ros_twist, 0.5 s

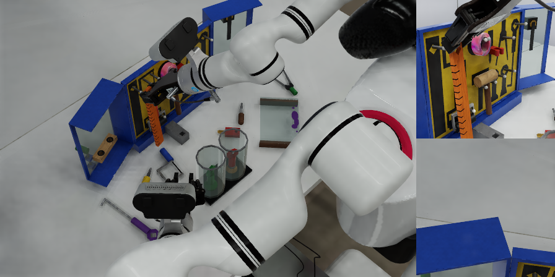R 474 142 217, 71 17 -68, 23 -97 0, 21. L 302 211 150, 62 -66 -42, -73 -69 0, 22. Camera -146 582 1050, 43 -42 -80, -70 -72 0

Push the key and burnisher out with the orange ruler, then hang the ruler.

right_twist: {linear: {x: 0.016, y: 0.008, z: 0.003}, angular: {x: 0.01, y: -0.01, z: 0.02}}
right_gripper: {position: 0.000}
left_twist: {linear: {x: 0.000, y: 0.000, z: 0.000}, angular: {x: 0.00, y: 0.00, z: 0.00}}
left_gripper: {position: 0.023}
